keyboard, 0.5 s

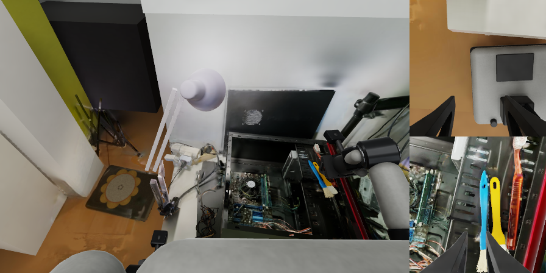R 397 566 388, -2 90 43, 100 -1 9, 19. L -136 742 133, 2 97 26, 100 -1 -4, 50. Base. Camera 803, 0 72 69, 100 0 0

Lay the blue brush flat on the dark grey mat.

R> d12 f26 w2 k2 q1 j1 z2 B 0 0 -0.1
